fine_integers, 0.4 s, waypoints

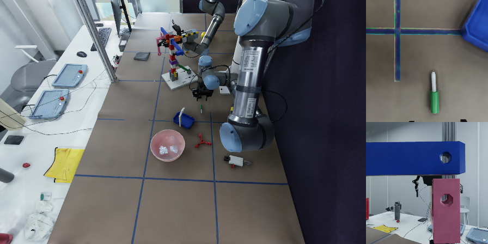R 596 -132 249, 87 49 0, 49 -87 1, 13. L 275 262 85, 0 0 -100, 100 4 0, 57. Camera 360 1117 1016, 3 -58 -82, -100 -4 -2
59596,-13158,24913,-19286,-5153,-19375,1254,27543,26189,8515,-21710,-22668,3,5700

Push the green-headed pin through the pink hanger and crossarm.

59614,-13219,25624,-19246,-5104,-19491,3,27548,26207,8500,-21709,-22667,0,5732
